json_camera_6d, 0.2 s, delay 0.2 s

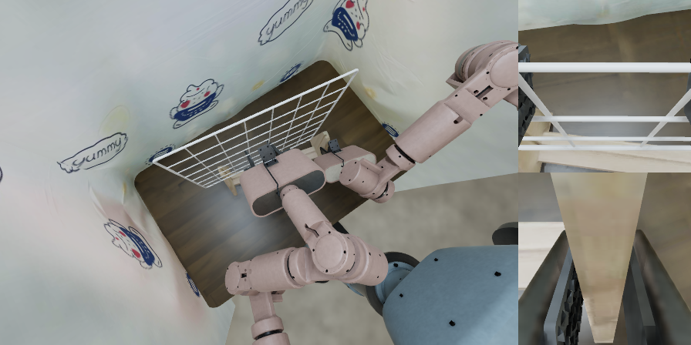R 230 -77 819, -12 -36 93, 95 -32 0, 13. L 0 -51 580, -30 -49 82, 90 -43 8, 52. Camera 961, 0 -18 -98
{"right": {"position": [0.230, -0.077, 0.819], "rotation": [-0.292, -0.879, -0.378, 0.949, -0.315, -0.002], "gripper": 0.013}, "left": {"position": [0.000, -0.051, 0.580], "rotation": [-0.311, -0.759, -0.572, 0.901, -0.427, 0.077], "gripper": 0.052}}

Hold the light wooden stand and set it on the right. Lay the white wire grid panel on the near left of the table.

{"right": {"position": [0.306, -0.134, 0.817], "rotation": [0.004, -0.919, -0.394, 0.998, 0.027, -0.053], "gripper": 0.000}, "left": {"position": [0.000, -0.051, 0.580], "rotation": [-0.311, -0.759, -0.572, 0.901, -0.427, 0.077], "gripper": 0.011}}
